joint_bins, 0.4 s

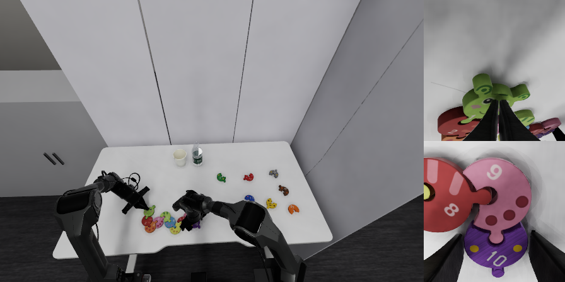R joints 57 126 -87 0 60 13, 229 37 12, -1 -1 -100, 67 -74 0, 57. L joints 13 117 -65 -31 65 -9, 303 268 27, -19 -51 -84, 67 -69 27, 0. Camera -81 -15 880, 69 -4 -72, -5 -100 1

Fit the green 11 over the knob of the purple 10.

127 115 133 127 128 129 147 128 128 128 128 128 128 0
